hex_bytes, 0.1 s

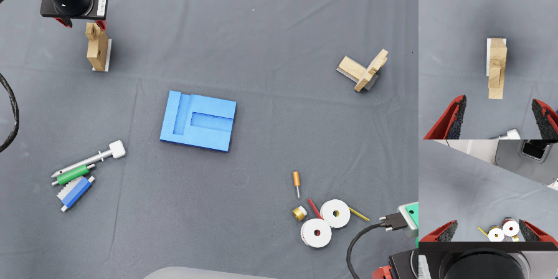R 305 727 -40, -2 99 -10, -97 -4 -23, 98. L -228 781 393, 0 100 0, 100 0 -6, 57. Camera 921, 0 97 22, 100 0 0

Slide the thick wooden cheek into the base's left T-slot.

8008008008008008000007FA7FF8548008008006BE
